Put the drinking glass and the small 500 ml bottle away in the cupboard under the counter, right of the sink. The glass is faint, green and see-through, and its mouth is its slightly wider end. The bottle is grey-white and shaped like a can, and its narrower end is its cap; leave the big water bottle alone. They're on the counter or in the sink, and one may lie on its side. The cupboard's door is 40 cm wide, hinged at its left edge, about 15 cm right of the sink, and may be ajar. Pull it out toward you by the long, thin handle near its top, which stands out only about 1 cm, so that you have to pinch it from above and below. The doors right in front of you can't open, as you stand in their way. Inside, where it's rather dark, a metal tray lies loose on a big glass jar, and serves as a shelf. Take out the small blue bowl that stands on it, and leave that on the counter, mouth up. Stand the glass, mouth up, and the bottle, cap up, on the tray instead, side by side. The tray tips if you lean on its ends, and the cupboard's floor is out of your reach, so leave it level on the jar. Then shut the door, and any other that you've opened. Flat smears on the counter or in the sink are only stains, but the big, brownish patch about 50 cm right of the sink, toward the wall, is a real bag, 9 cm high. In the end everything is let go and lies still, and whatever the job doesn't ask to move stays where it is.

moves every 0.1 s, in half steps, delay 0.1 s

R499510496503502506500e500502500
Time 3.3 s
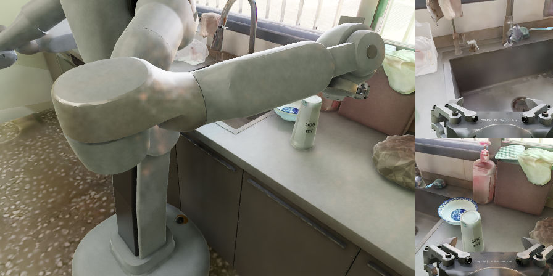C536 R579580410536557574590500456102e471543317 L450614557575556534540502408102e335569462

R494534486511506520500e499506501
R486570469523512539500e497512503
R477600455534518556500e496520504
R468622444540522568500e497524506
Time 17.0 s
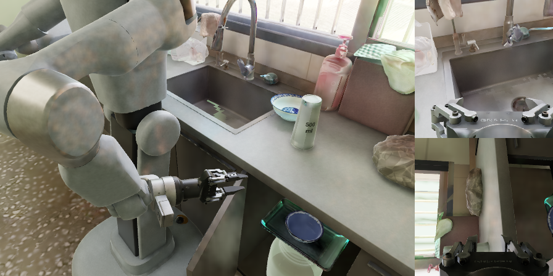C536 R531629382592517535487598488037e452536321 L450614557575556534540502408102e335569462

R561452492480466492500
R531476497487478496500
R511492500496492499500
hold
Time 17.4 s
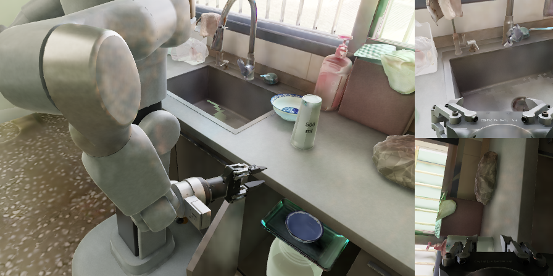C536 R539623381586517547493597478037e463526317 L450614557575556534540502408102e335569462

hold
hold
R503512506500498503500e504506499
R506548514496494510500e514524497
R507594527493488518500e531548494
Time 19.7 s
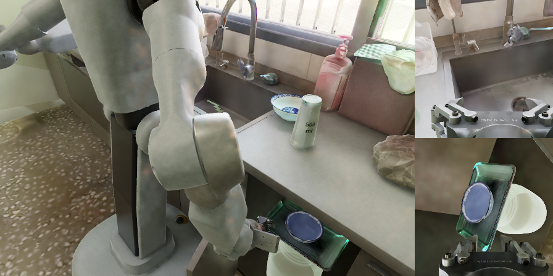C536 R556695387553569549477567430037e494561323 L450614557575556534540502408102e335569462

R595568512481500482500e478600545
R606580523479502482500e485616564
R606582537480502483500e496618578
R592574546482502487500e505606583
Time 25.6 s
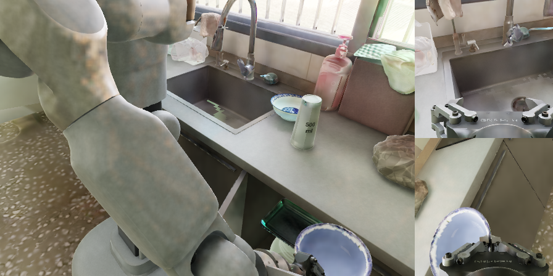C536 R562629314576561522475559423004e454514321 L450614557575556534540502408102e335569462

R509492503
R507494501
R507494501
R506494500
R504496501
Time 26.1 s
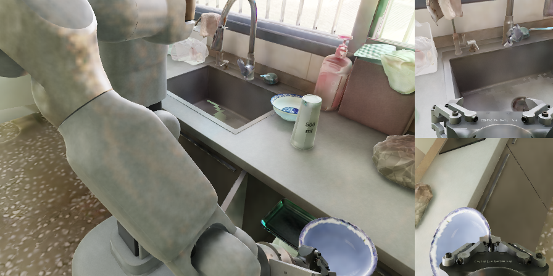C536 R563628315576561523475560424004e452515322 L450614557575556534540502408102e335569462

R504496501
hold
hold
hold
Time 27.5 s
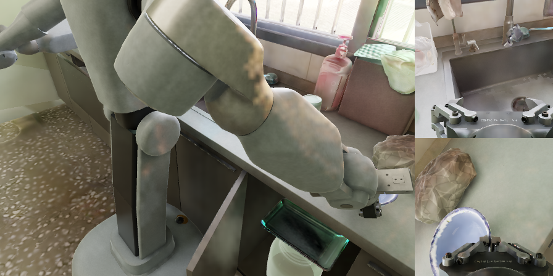C536 R606633365562569537491553416004e493522316 L450614557575556534540502408102e335569462

R499502496
R499500496
hold
hold
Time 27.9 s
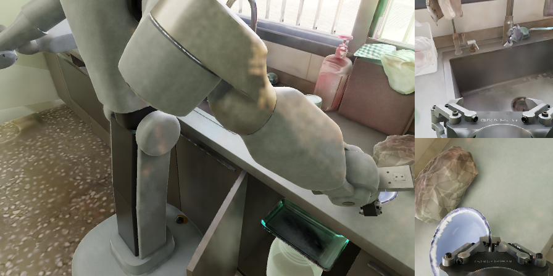C536 R606633365562569537491553416004e493523316 L450614557575556534540502408102e335569462

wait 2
R500504500
R500508500
R500512500e480536497
R500512500e473546496
R503506500
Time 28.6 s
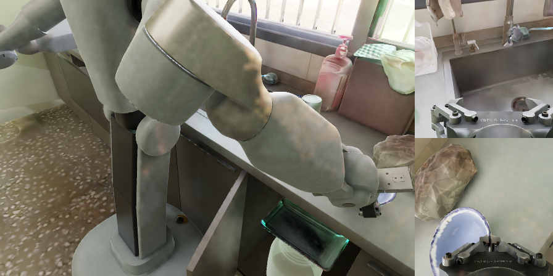C536 R606635365562570537492552415004e492526316 L450614557575556534540502408102e335569462

R500506500
R497508500e483528500
R499508499e480532500
R501506499
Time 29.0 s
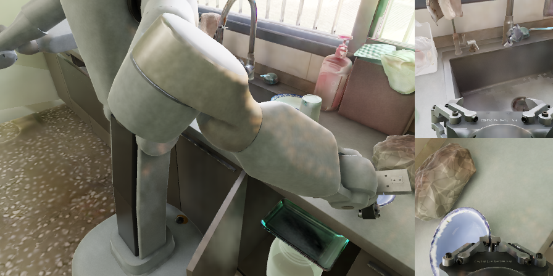C536 R606636365562570537492552415004e489531316 L450614557575556534540502408102e335569462

R500506500
R497508500
R500506500
R500506500e494514500
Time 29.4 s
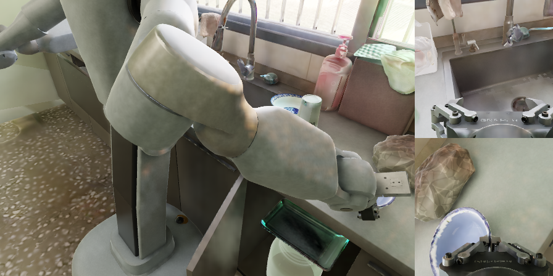C536 R606637365562569537492553416004e488533316 L450614557575556534540502408102e335569462

R499508501e493516501
R496510499
R496512499
R500500500500500500497
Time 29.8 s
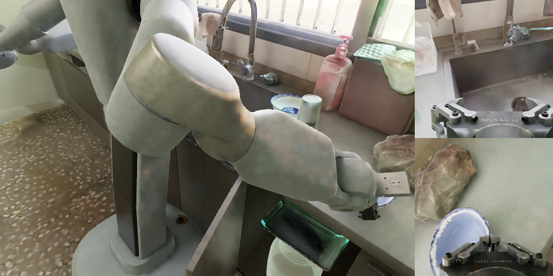C536 R607637366562568538492553416004e487535316 L450614557575556534540502408102e335569462

hold
hold
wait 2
R500502500500500500529
R500502500500500500529
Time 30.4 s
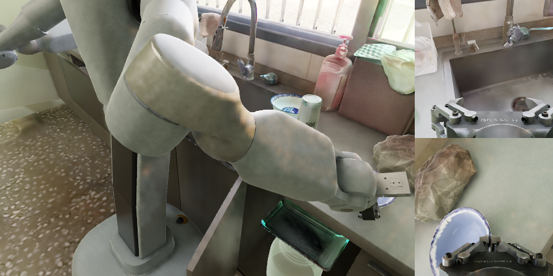C536 R607637366562569537492553416006e487535316 L450614557575556534540502408102e335569462

R500502500500500500524
R500502500500500500507
hold
hold
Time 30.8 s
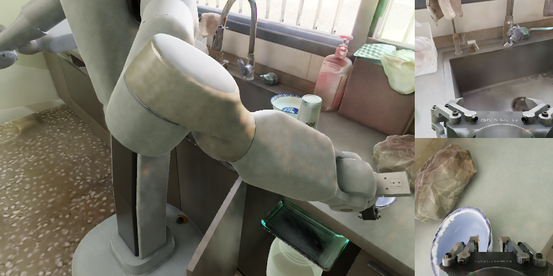C536 R607637366562569537492553416032e486535316 L450614557575556534540502408102e335569462

hold
R490490493500500500509
R482480487500500500509
R466464478500500500537
R457452475500500500533
R453436471500500500540
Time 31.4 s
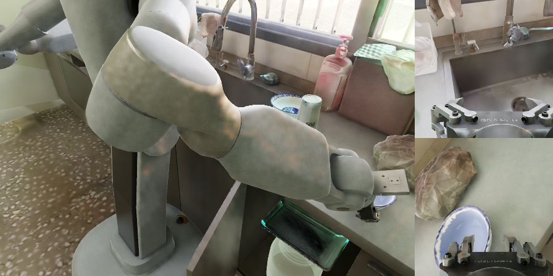C536 R601631362563568537492553416065e479532316 L450614557575556534540502408102e335569462

R452426472500500500537e417480508
R472452483500500500527e443494506
R493482493500502500513
R500496503
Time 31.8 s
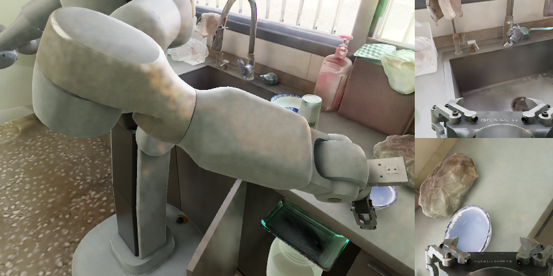C536 R595622358562569537492554416100e469529316 L450614557575556534540502408102e335569462

hold
hold
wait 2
R503500506499496499500e503502500
R511502523496490493500e513506498
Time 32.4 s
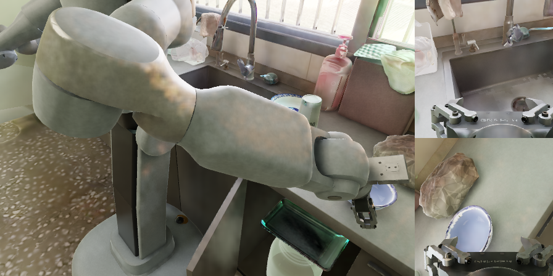C536 R595621359562569538492553416101e470530316 L450614557575556534540502408102e335569462

R522504549494480486500e528512497
R527506578491472480500e542516497
R530504603490462476500e554520497
R524500630488452472500e564522498
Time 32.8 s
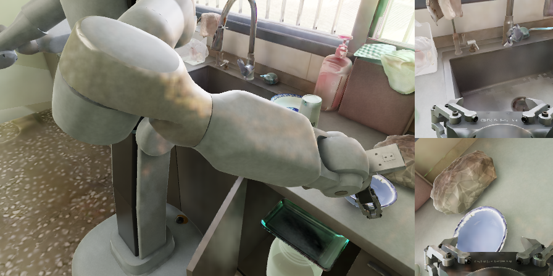C536 R601622372563563545516546413101e477532316 L450614557575556534540502408102e335569462

R515496647488446469500e572522501
R497492660488440466500e575520504
R480490666490434465500e576518508
R459492662491432466500e576514511
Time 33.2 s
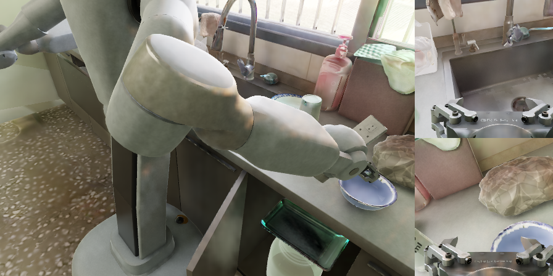C536 R601620399556554562555531423101e489536316 L450614557575556534540502408102e335569462

R445496648493434468500e574510514
R432500629491436472500e569508515
R429504607493440476500e561504515
R434504584494450480500e551502514
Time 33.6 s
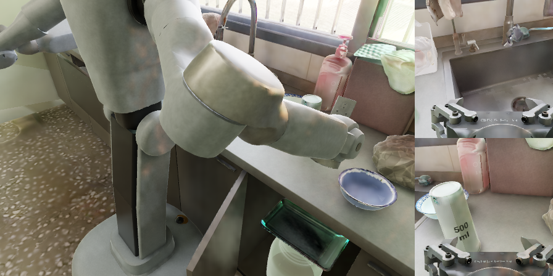C536 R588620429530548582592508461101e503537319 L450614557575556534540502408102e335569462

R447508554494462486500e537500511
R466506531497478492500e521500507
R487502513500492497500e509500503
R494502503
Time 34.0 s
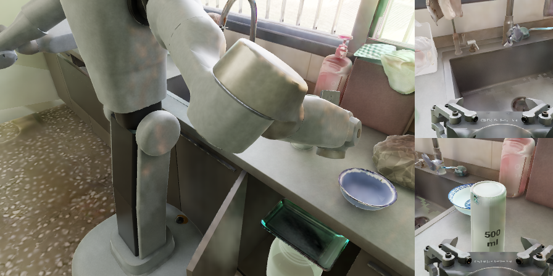C536 R581621437519549585597501477101e509538320 L450614557575556534540502408102e335569462

hold
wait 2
R500506511
R504512521
R506514525
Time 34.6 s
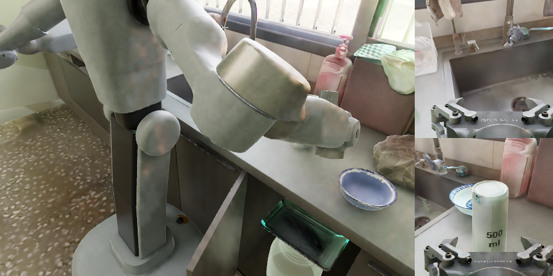C536 R581622439519549585598501478101e512537321 L450614557575556534540502408102e335569462

R506516525
R506516525
R507516524
R506516523
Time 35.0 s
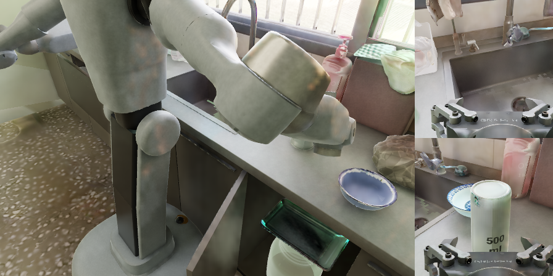C536 R582625444519549585598501478101e519536324 L450614557575556534540502408102e335569462

R506516523
R503510514
R504508513
R506510514
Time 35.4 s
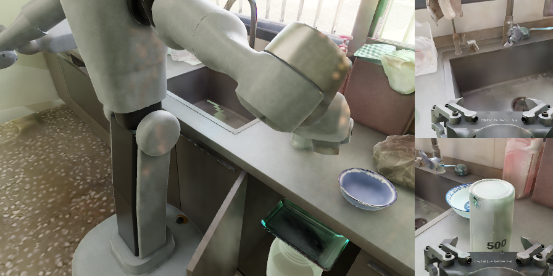C536 R583627447519549585598501478101e524535327 L450614557575556534540502408102e335569462

R503510514
R503510511499500499482
R504510513499500499482
R501506510500498500486
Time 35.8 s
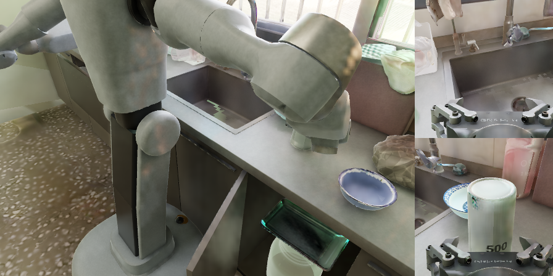C536 R584628450519549585598500478087e529533330 L450614557575556534540502408102e335569462

R500504503500498500460
R501502499500500500460
R501500499500500500460
R500502500500500500460
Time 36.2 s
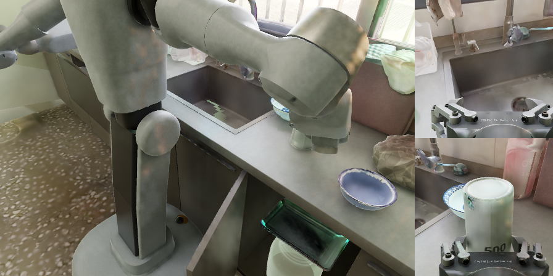C536 R584629451519549585598500479070e531532331 L450614557575556534540502408102e335569462

R500502500500500500460
R500502500499500501460
R501492499
R501484499
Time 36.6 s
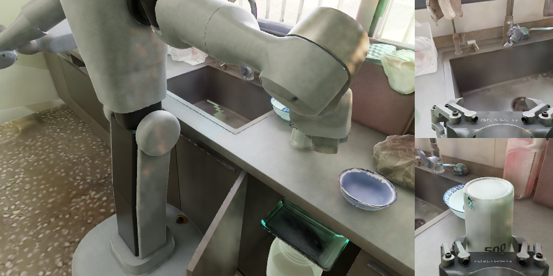C536 R584629451518550585598501479070e530532330 L450614557575556534540502408102e335569462

R501464501
R501442507
R503452508
R504474507
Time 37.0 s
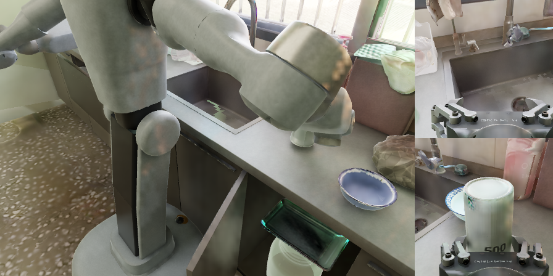C536 R584622450518550585598501478070e524535327 L450614557575556534540502408102e335569462

R501492504
R501494504
R501494504
R501494504
R501494504
R503494503
R501496501
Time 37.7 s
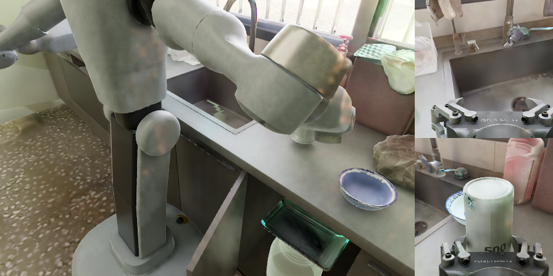C536 R584622450518550585598501479070e523535326 L450614557575556534540502408102e335569462

hold
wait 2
R499500490503502500490e489502494
R491500460508502500490e462508482
R478506414511502500490e425510465
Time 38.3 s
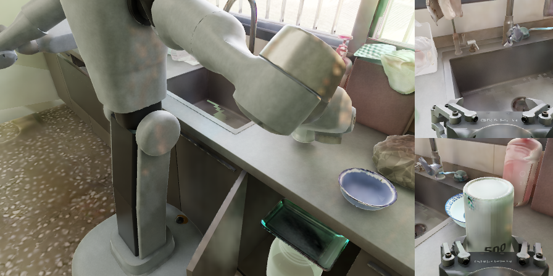C536 R583620450518547586598501479070e520536325 L450614557575556534540502408102e335569462

R468512362510504499490e387506456
R449514315507504496490e357492454
R426512279499504493490e336472462
R401510253489502492490e327450476
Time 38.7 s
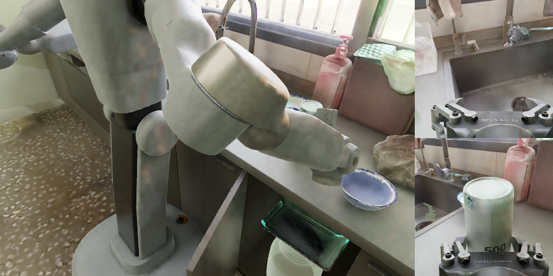C536 R571621416519540590598499480070e494534318 L450614557575556534540502408102e335569462

R376502246480500489490e332432494
R362496258470498490490e346420511
R364488287467496496490e371420522
R386480337472496497490e407434526
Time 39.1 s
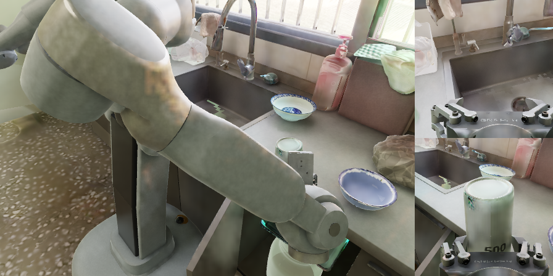C536 R548620375519551584598490484070e467523317 L450614557575556534540502408102e335569462

R427486397482498499490e444458520
R470494456492500500490e477482509
R494498489
hold
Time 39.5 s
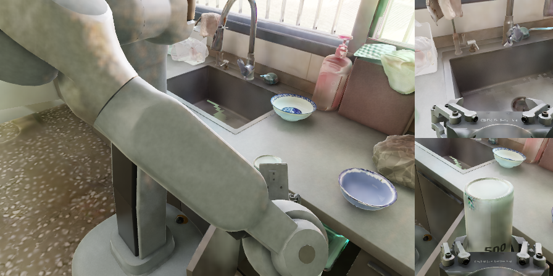C536 R535618358518559579598487488070e456516320 L450614557575556534540502408102e335569462

R497502497
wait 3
R501504496e501502499
R507516493501506501490e499516499
R517532489503512500490e493536499
R523548486503518497490e487556499
R530564484504522496490e486572500
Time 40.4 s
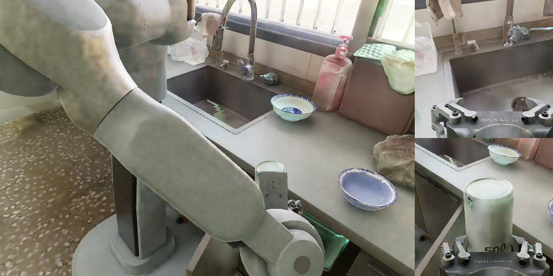C536 R537622356522559578598487482070e455521320 L450614557575556534540502408102e335569462

R534582486508526497490e489590503
R540598491510528499490e493604507
R541612501508530500490e497616514
R544624515510530501490e504624521
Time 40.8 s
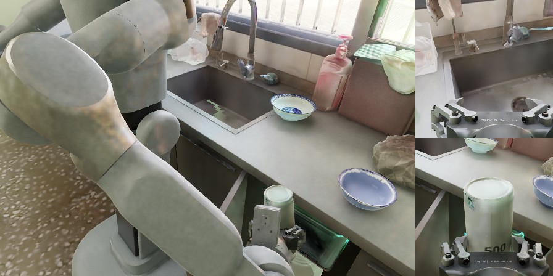C536 R545642353539554574591486462070e454542322 L450614557575556534540502408102e335569462

R547634535511528503490e514632531
R548644553513524504490e526634539
R551646576514522506490e537634548
R554644596513518507490e544630558
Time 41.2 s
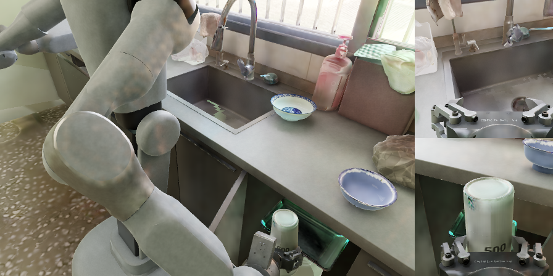C536 R555670362551550570583492445070e458566329 L450614557575556534540502408102e335569462

R557636616510514507490e553622566
R563624630509510506490e561612572
R563610641509506506490e567600574
R565596645506504506490e570588577
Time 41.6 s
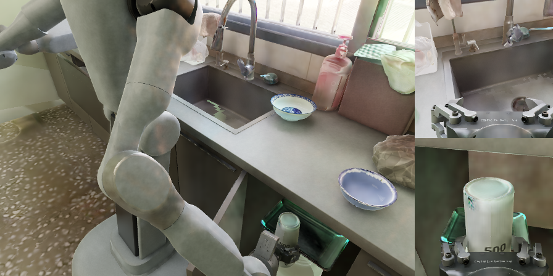C536 R566696386554549569579499439070e468588342 L450614557575556534540502408102e335569462

R563580644e571574576
R562562640503498503490e570560574
R556548628e567550569
R552532610501496499490e558536560
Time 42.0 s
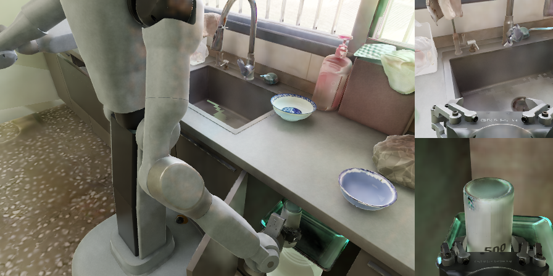C536 R578710413553549569579501438070e481601356 L450614557575556534540502408102e335569462

R542522589e548526551
R532514565499496499490e536518538
R520508539e521510521
R509502517e511504508
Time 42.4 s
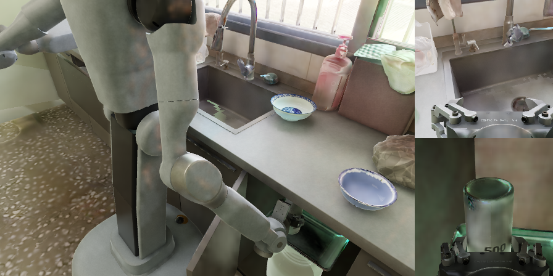C536 R584713427552549570580500440070e488606364 L450614557575556534540502408102e335569462

R501502504
hold
hold
hold
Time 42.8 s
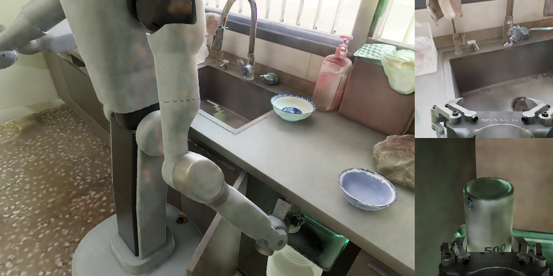C536 R584713427552549570580500441070e489606364 L450614557575556534540502408102e335569462

R504498501
R504498501
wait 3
R500504500
R500508500
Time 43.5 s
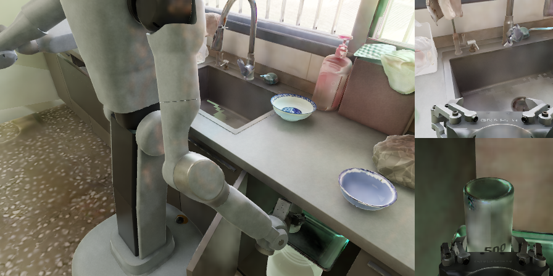C536 R585713427552549570580500440070e489606365 L450614557575556534540502408102e335569462

R499508501
R497510503
R497510503
R497510503
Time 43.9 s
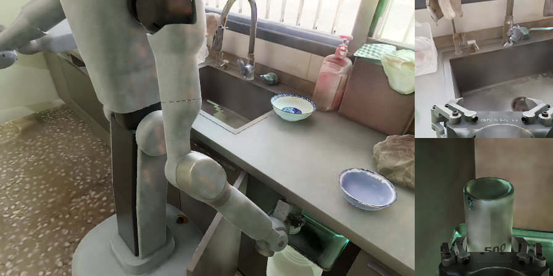C536 R585715427552549570580500440070e491606366 L450614557575556534540502408102e335569462

R499510501
R497510503
R497508503
R497506503
